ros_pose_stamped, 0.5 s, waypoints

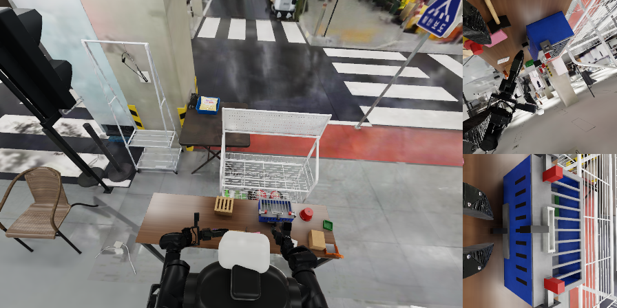R 389 -263 62, 71 -1 -71, -2 -100 -1, 35. L 316 36 172, 19 -98 -4, -42 -12 90, 92. Camera -51 58 1303, 64 0 -77, 4 -100 3
right_pose: {position: {x: 0.3885, y: -0.2634, z: 0.0619}, orientation: {x: 0.924, y: -0.011, z: 0.382, w: 0.001}}
right_gripper: {position: 0.0351}
left_pose: {position: {x: 0.3163, y: 0.0358, z: 0.1720}, orientation: {x: 0.717, y: -0.094, z: 0.220, w: 0.655}}
left_gripper: {position: 0.0918}

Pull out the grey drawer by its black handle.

right_pose: {position: {x: 0.4076, y: -0.2634, z: 0.0378}, orientation: {x: 0.925, y: -0.009, z: 0.381, w: 0.001}}
right_gripper: {position: 0.0353}
left_pose: {position: {x: 0.3164, y: 0.0358, z: 0.1721}, orientation: {x: 0.717, y: -0.093, z: 0.220, w: 0.655}}
